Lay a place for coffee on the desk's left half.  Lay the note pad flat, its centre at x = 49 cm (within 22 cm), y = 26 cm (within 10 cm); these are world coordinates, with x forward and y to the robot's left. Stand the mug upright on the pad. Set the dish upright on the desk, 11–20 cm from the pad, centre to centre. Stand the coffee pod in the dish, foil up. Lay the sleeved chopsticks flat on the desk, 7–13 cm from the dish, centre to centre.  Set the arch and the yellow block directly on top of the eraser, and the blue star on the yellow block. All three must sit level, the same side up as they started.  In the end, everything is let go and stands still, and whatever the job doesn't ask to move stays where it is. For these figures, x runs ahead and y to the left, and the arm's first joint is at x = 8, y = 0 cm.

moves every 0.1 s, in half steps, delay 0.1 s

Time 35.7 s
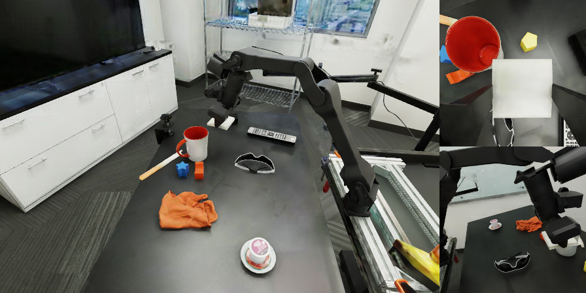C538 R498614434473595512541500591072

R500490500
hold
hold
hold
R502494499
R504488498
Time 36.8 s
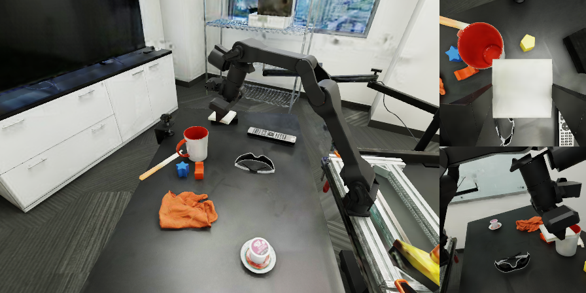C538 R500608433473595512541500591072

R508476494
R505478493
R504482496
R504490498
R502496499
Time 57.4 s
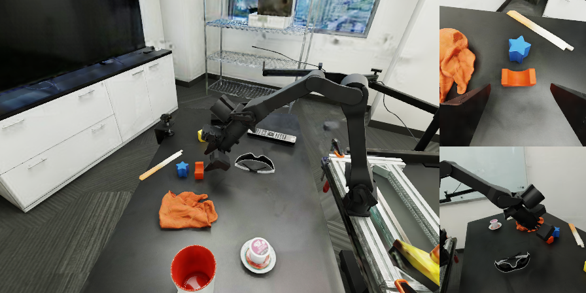C538 R485634400438579497495500600083

hold
hold
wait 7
R496506500
R491512500
R487520497
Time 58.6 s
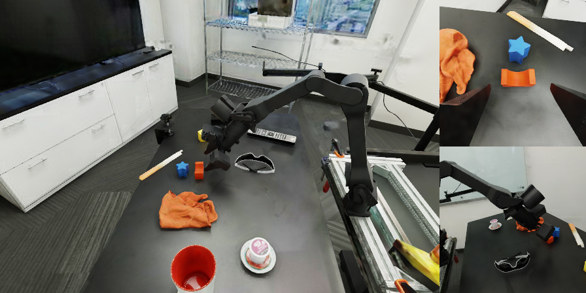C538 R485634399438578497495500600083

R485520496
R485522496
R486522498
R486524498500498500500
R484522499
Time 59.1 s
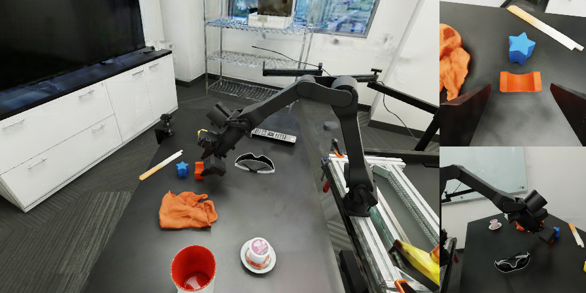C538 R481640399438578497495500600083

R484520499
R486520498
R490516498
R493514499
R496506500500500500465
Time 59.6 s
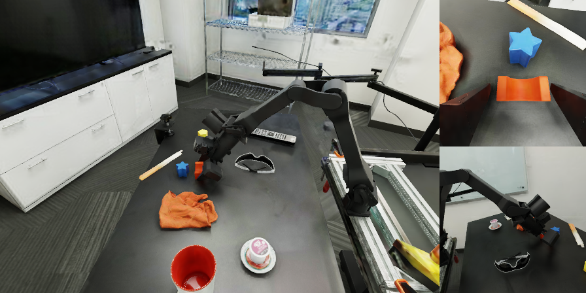C538 R478645398438578496494500600083

R497502499500500500465
R499500498500500500479
R500500500500500500492
R500500500498500501492
R500500500500500500492
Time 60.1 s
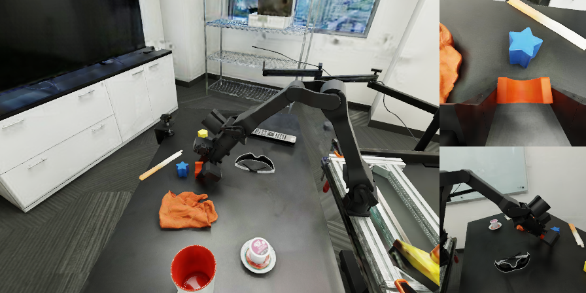C538 R478645398438578496494500600056

R502494499
R502488499
R500480500
R498474501
R500472500
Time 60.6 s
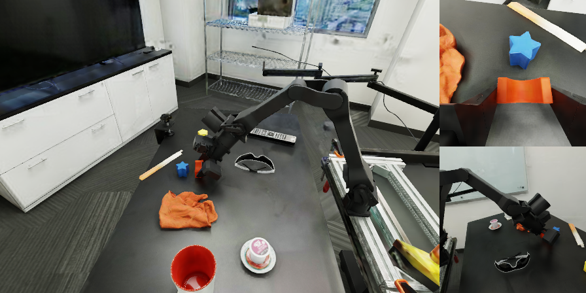C538 R478642398438578496494500600056

R500472500
R502474499
R500474500
R500474500
R500472500
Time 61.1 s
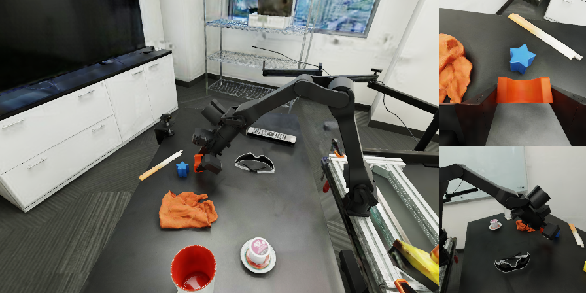C538 R478636398438578496494500600056

R500472500
R500472500
R500472500
R500474500
R500476500
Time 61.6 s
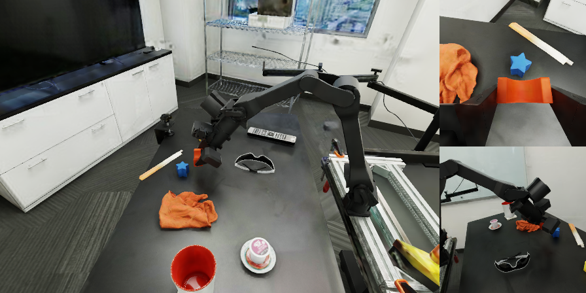C538 R478629398438578496494500600056

R500480500
R500488500
R500494500
hold
hold
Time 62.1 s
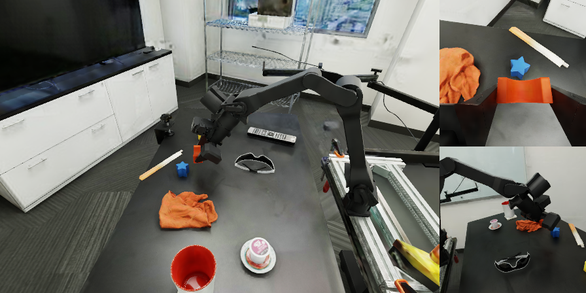C538 R478626398438578496494500600056

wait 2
R502500513498506501490
R504502547498522496490
R509500594497544495490
R522502639497564495490
R538500666497578495490
R556498684498588496490
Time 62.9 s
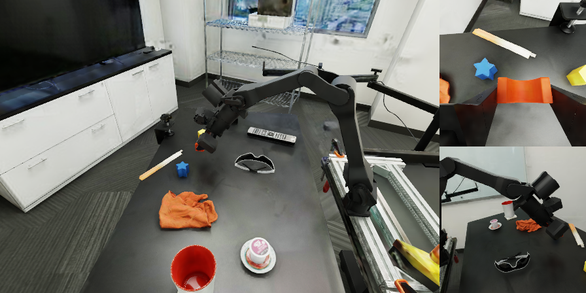C538 R481627419443580515527501596056

R573496687500592500490
R587494678500592504490
R593492659503584505490
R590492632505572506490
R575492597505556506490
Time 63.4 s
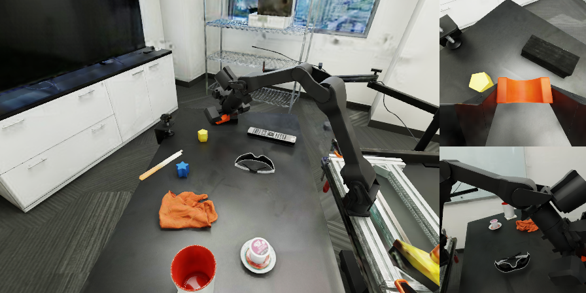C538 R501626462469580552586500551056

R546496557502534504490
R519496524501514502490
R504500504
hold
hold
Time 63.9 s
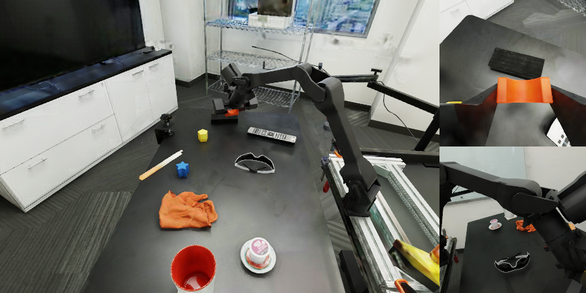C538 R509625472480578559595500532056

hold
hold
R498502510
R496508538
R495514567
R503522581
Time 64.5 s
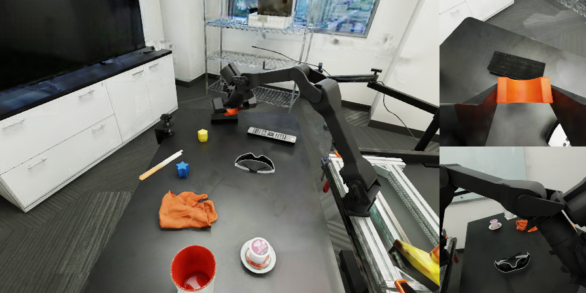C538 R508626477479578559595500532056

R505524573
R504518549502500499490
R502506521
R496502502
hold
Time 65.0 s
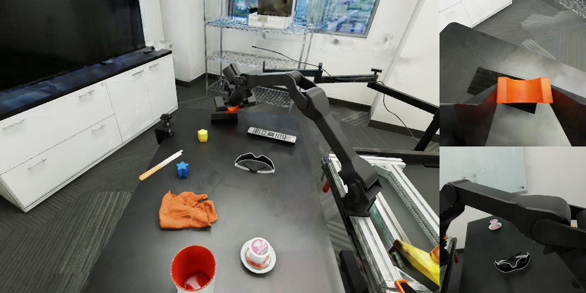C538 R509631489480578560595500532056

hold
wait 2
R498508501
R498514501
R500524500
R501528502
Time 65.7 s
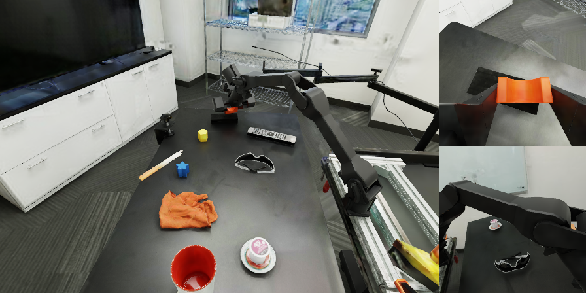C538 R509633489480578560595500532056

R500524500
R500518500
R500510500
hold
R502502499500500500521
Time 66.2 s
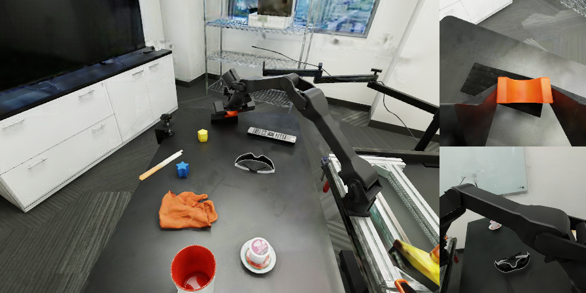C538 R509636489480578560595500532056

R500500500500500500521
R500502500500500500515
hold
hold
hold
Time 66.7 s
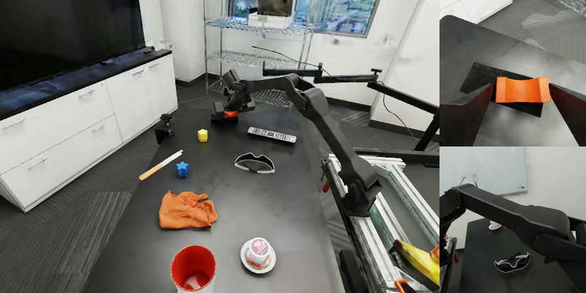C538 R509637489480578560595500532077

hold
R503492496
R504488494
R504480489
R503478487
R504476487
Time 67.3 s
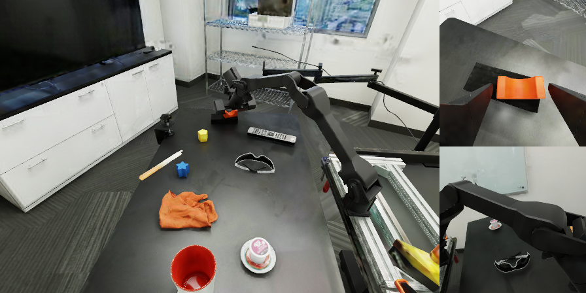C538 R510634488480577560595500532077

R505476488
R505476488500500500493
R503476487500500500493
R503480487498500501495
R504482489
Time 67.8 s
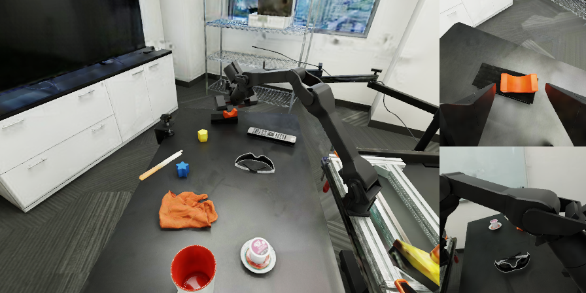C538 R510627485480577560595500532068

R502490495
hold
hold
hold
R489504492500494500500
R464510469501478502500
